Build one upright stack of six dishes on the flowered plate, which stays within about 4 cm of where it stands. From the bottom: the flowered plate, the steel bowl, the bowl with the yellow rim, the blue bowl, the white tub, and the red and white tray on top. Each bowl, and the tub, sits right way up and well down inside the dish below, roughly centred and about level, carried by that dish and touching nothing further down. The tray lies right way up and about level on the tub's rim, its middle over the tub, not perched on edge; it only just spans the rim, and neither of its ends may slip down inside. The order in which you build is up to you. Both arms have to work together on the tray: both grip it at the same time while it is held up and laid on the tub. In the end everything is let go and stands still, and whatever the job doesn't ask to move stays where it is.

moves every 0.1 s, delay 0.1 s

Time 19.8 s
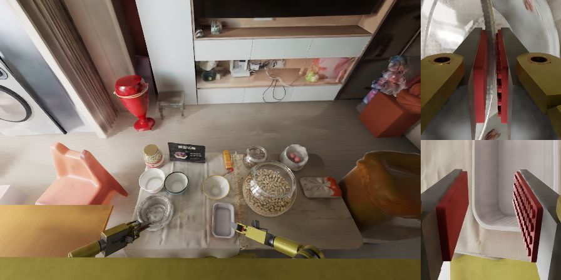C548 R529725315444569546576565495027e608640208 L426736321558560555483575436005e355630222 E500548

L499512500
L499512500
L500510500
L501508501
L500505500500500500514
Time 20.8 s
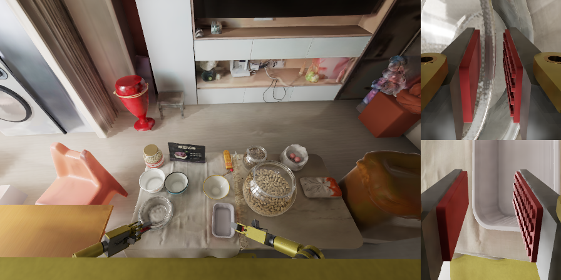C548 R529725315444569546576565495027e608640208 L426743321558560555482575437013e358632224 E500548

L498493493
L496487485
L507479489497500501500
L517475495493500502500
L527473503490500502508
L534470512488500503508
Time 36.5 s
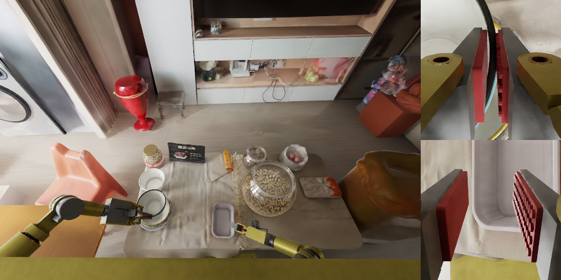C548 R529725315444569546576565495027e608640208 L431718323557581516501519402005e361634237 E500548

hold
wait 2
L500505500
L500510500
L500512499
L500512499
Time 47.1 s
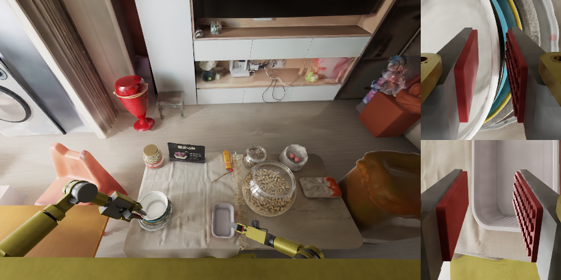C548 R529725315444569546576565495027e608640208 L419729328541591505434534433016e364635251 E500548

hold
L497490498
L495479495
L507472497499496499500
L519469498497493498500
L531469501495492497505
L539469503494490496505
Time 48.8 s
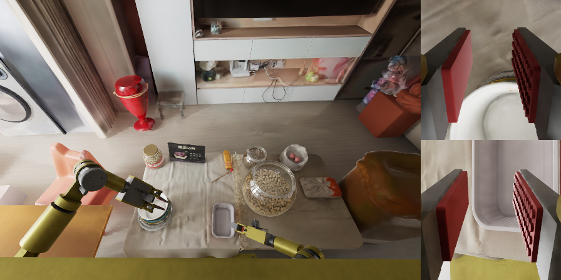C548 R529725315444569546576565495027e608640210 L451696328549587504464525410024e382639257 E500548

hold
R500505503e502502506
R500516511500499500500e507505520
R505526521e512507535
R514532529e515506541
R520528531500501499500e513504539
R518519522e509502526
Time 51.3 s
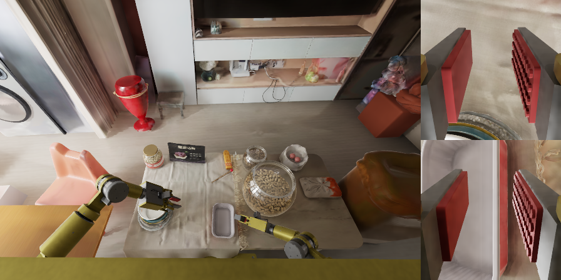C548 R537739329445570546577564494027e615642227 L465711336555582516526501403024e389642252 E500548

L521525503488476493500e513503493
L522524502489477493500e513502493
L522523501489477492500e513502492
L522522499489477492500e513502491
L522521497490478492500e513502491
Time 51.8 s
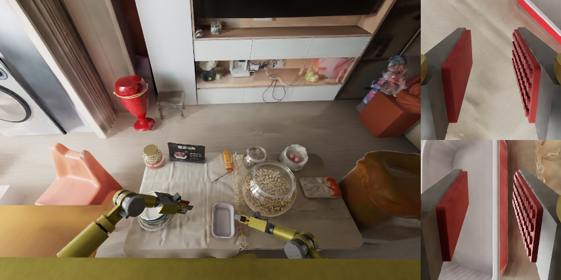C548 R537739329445570546577564494027e615642227 L477724339557578525565475428024e396643248 E500548

L522519496490479491500e513501491
L521518495490481491500e512501493
L520516493490482491500e512500493
L519513493491484491500e511500493
L519511493492485492500e510500494
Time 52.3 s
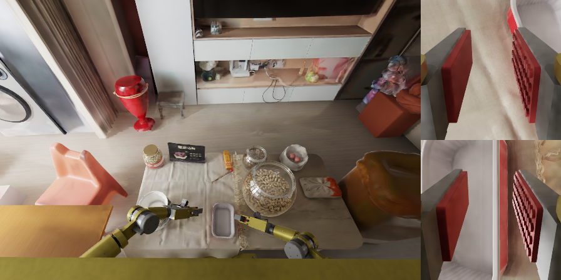C548 R537739329445570546577564494027e615642227 L488734337559574533580452465024e403644244 E500548

L517510492493487493500e509500494
L515508491494489493500e508500495
L512506494494491494500e507500496
L510505494495493495500e506500498
L508503496497494496500e503500497
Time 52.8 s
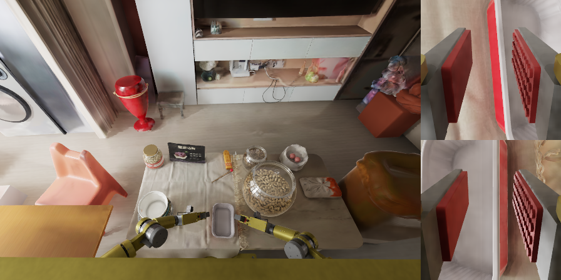C548 R537739329445570546577564494027e615642227 L497738333561570537578438489024e407644241 E500548

L505502497498498498500e502500499
L502501499e501500500
L500500500
hold
hold
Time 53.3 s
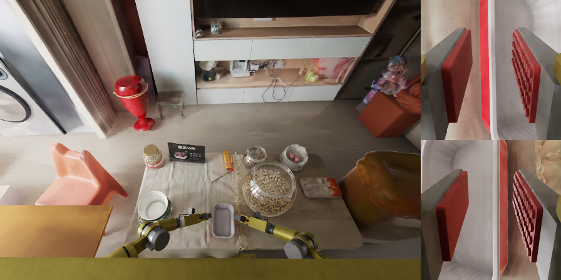C548 R537739329445570546577564494027e615642228 L499739331561570537576436494024e408644241 E500548

hold
R498503501 L503504500
R495507501 L506507500
R493508500 L507507500
R493508500 L508508499500499500500
R494508501e502500510 L508508499
R494507501e503500511 L508507499e501499509
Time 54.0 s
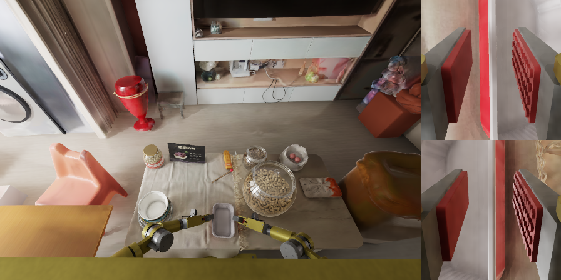C548 R534743329445570546576564494027e612643229 L502743331561570537576436495024e411643243 E500548

R493508500 L507507500e499499511
R493508501 L507508499
R494508500 L508508500
R494507501 L508508500
R496504501500499500472 L505504500500499500476
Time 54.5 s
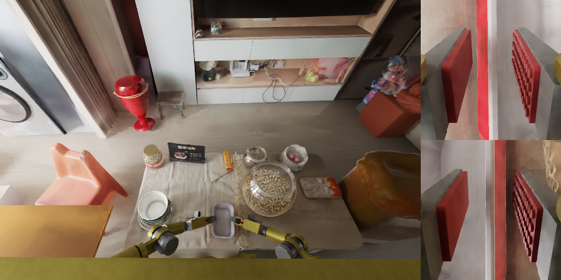C548 R531748330445570546577564494027e611643233 L506748331561570537577436495024e414642247 E500548

R499501500500499500472 L501500500500499500476
R499499500500500500484 L500499500500500500486e496501501
R500500500500500500494 L500500499500500500495
R500500500500500500494 L500500500500500500495
R500500500500500500494 L501500500500500500495
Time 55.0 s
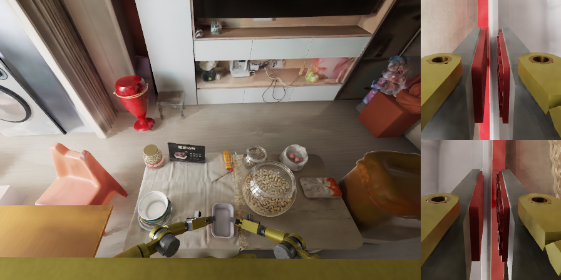C548 R530749330445570545577564495007e611643235 L506748331560570538577436495006e414642247 E500548

R497489501 L498489501
R495478502500499500494 L495478501
R484472508500497501494 L484475502500496500495
R476473510500495500494 L475473504500494500495
R472471513501494500494 L472473505500494500494e479503479
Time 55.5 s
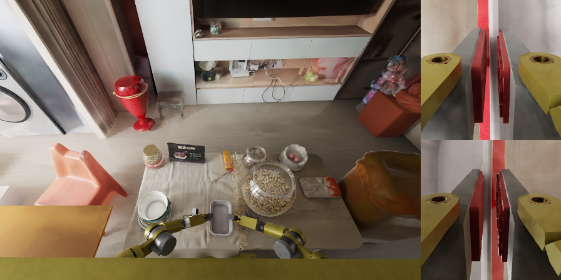C548 R526739332443570544577564498006e610643234 L501739332559570540577437497006e411643240 E500548

R470471513500494501494 L472474507500493500494e477502484
R470471514500494501494 L471475506500494500494
R470471515501494500494 L471474505500494500494
R470472513501494500494 L471474506500493500494
R470471514500494501494 L471474506500493500494
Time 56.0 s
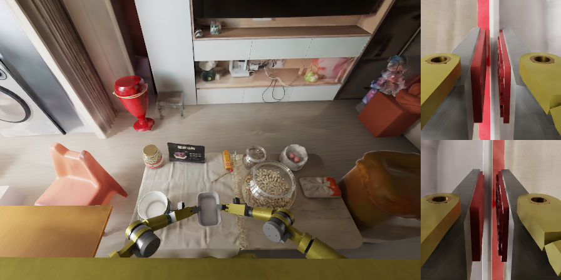C548 R510725338439570537577564507006e606643245 L486724336554570547577437507006e402644230 E500548

R472473513500494500494 L473476505500494500494
R473474513501494500494 L475477506500494500494e486499492
R479480510501496501494 L482483505500495500494e487499496
R486486508500498500494 L488488503
R493493503 L494494501
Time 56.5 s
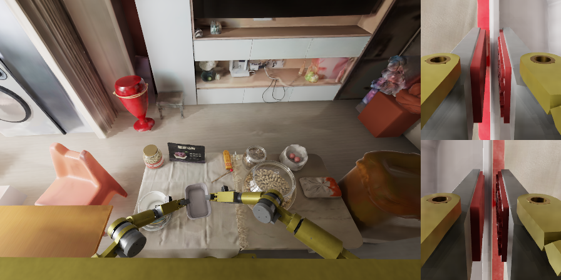C548 R497713344435570531576564515006e601641257 L473713339549570552576437514006e398643224 E500548

R498498501e504499504 L499499501
Re505499503
hold
hold
hold
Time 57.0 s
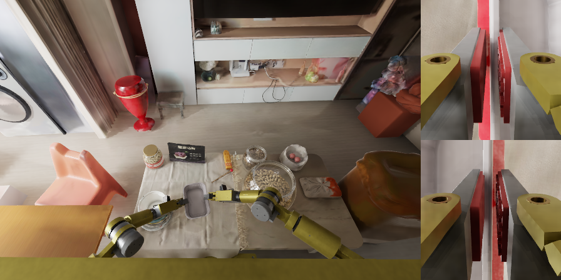C548 R496712344435570530576563515006e601641259 L472712339548570552576437515006e396643224 E500548

B500505500
B500510500
B500515500
B500518500
B500519500
B500519500
B500519500
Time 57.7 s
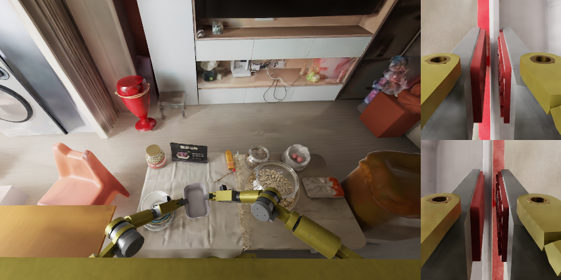C549 R497714344435570529576563515006e602642260 L473713339548570553576437515006e398645224 E500548

B500519500
B500519500
B500519500
B500519500
B500519500
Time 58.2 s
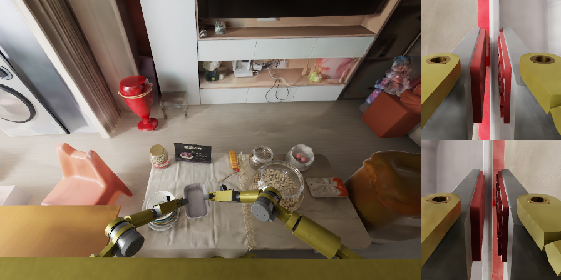C549 R497714344435570529576563515006e602643259 L473714339548570553576437515006e398645223 E500548

B500519500
B500519500
B500519500
B500519500
B501519500
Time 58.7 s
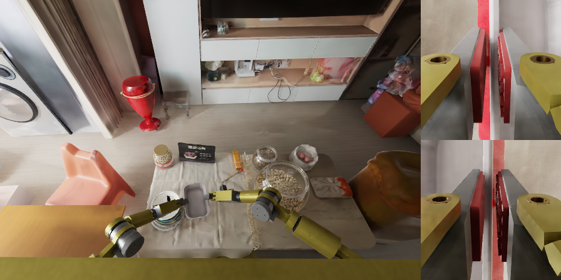C549 R495713345435570529576563515006e600642260 L471713339548570553576437515006e396644224 E500548

B501518500
B501518500
B501518500
B501519500
B501519500
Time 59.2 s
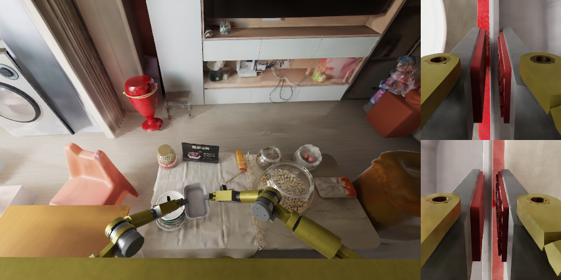C549 R498710339435570529576564515006e604638254 L475709334548570553576437515006e399641219 E500548

B501519500
B501519500
B501519500
B501519500
B501519500
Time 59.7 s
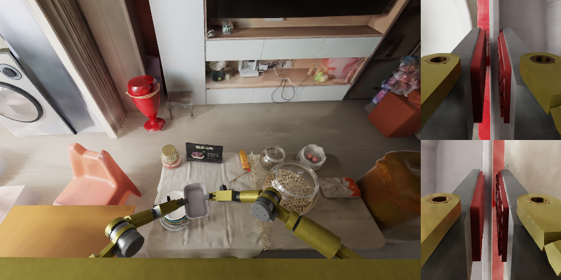C549 R495713343435570529576564515006e600641259 L471713338548570553576437515006e396644223 E500548

B501519500
B501519500
B501519500
B501519499
B501519500
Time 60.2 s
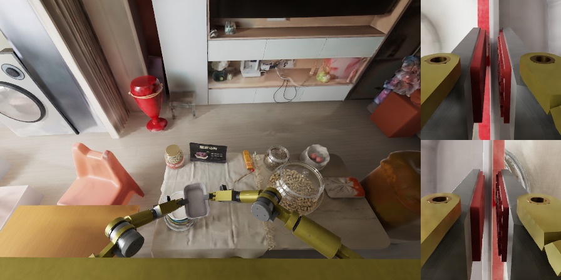C548 R496714345435570529576564515006e601642261 L472713340548570553576437515006e397644225 E500548

B501519500
B501519500
B501519500
B501518500
B501518500
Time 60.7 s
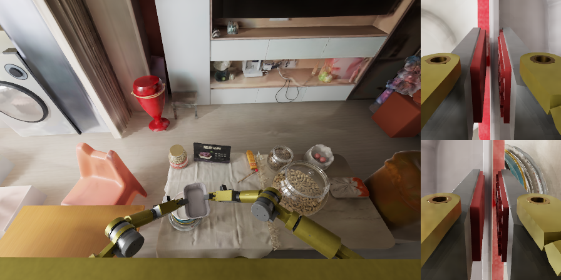C548 R496712345435570529576564515006e601640261 L472711340548570553576437515006e397643224 E500548

B501518500
B501519500
B501519500
B501519500
B501519500
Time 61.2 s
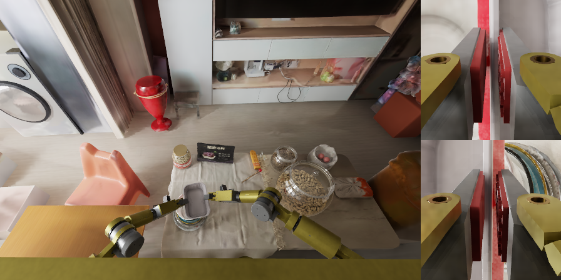C549 R493715341436570530576564514006e598643256 L470714337549570552576437514006e393646222 E500548

B501519500
B501519500
B501514500
B501509500
hold
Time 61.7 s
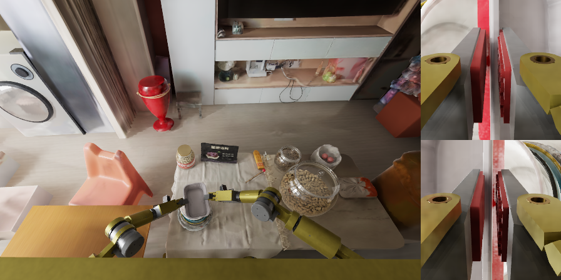C548 R495712343436570530576564514006e600640257 L472711338549570552576437514006e395643224 E500548

hold
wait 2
R497504499 L497504499
R495508498 L495508497
R497510498 L497510498
R499511499 L498512499
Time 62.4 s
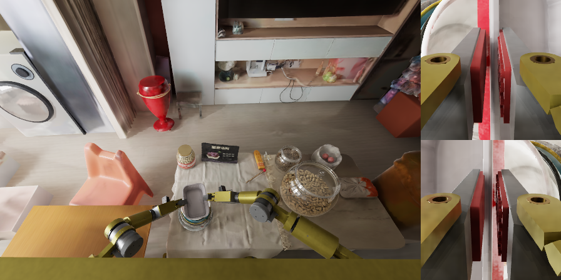C548 R494714343436570530576564514006e599640257 L471713338549570552576437514006e394642224 E500548

R500509500 L500509500
R500506500e505498505 L500506500
R500503500e505499505 L500503500
hold
R500500500500500500514 L500500500500499500514
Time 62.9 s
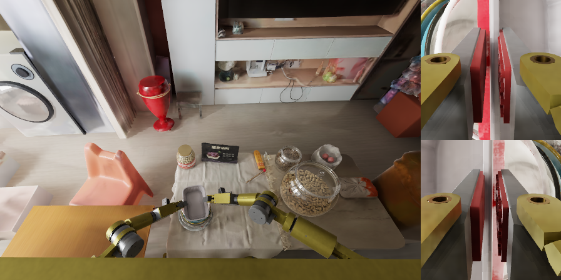C548 R494717342436570530576564514006e600640258 L470717338549570552576437514006e394642224 E500548

R500500500500500500514 L500500500500499500514
R500500500500500500512 L500500500500500500512
L500500500
hold
hold
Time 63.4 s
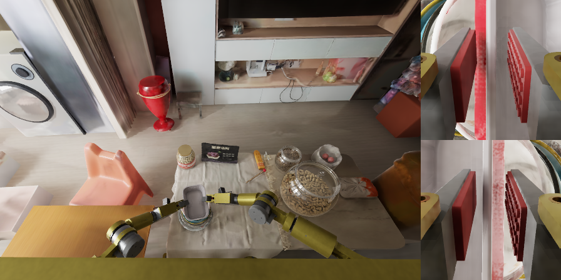C548 R494717343436570531576564514017e600640258 L471716338549570552576436514018e394642224 E500548

hold
R506492501 L493493498
R513484503 L487485497
R522477505 L480477504
R529474506 L474473510
R530476507501500500508 L472475513501500500507
R530478507501500500508 L474476515501500500507
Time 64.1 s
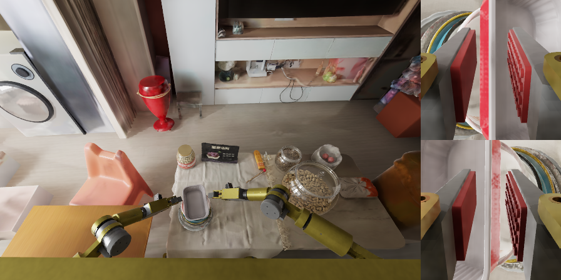C548 R503707344435570530575564514018e609639258 L462706339549570552576436514019e386642224 E500548

R523483505500500500507 L480482511500500500507e476496514
R516487504 L486486508e481497511
R508495502 L493494504
R502499501 L499498502
hold
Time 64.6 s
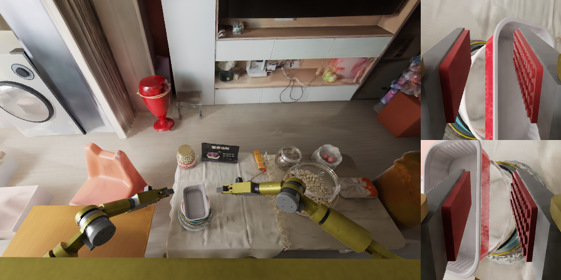C548 R512700346435570530575564514024e617637259 L454699344549569553575436514025e377640229 E500548

hold
hold
hold
hold
hold
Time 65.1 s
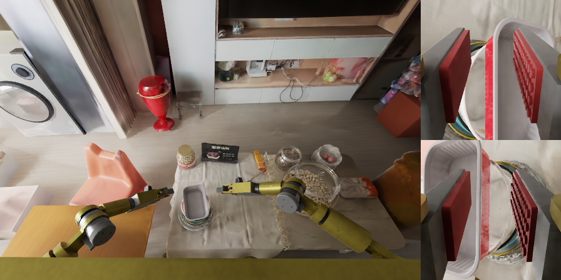C548 R512700346435570530575564514024e617637259 L454699344549569553575436514025e377640229 E500548

hold
hold
hold
hold
hold
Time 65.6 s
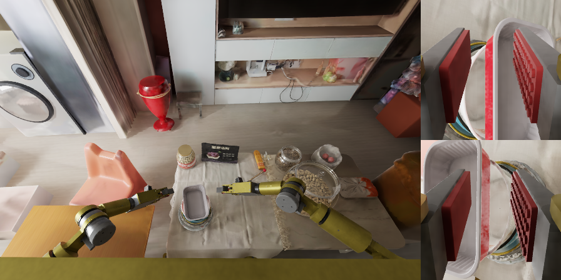C548 R512700346435570530575564514024e617637259 L454699344549569553575436514025e377640229 E500548

hold
hold
hold
hold
hold
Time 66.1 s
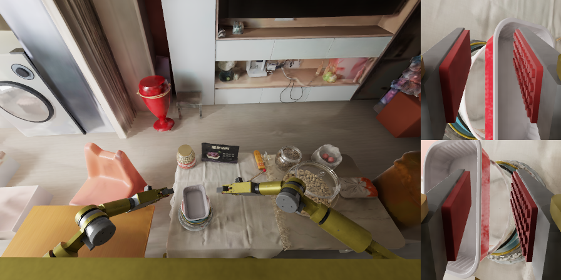C548 R512700346435570530575564514024e617637259 L454699344549569553575436514025e377640229 E500548

done
